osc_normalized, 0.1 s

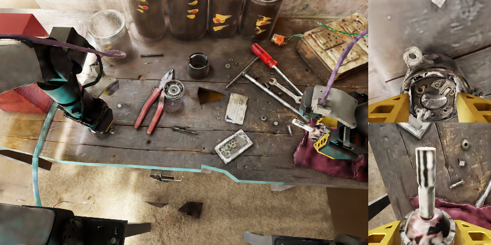R 228 -230 123, 7 33 -94, 97 -26 -2, 40. L 260 263 46, 0 0 -100, -35 -94 0, 35. Camera 54 3 547, 39 8 -92, 9 -100 -5

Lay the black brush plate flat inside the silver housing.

[0.000, 0.000, 0.000, 0.000, 0.000, 0.000, 1.00, -0.003, -0.003, 0.009, 0.000, 0.005, -0.001, 0.31]
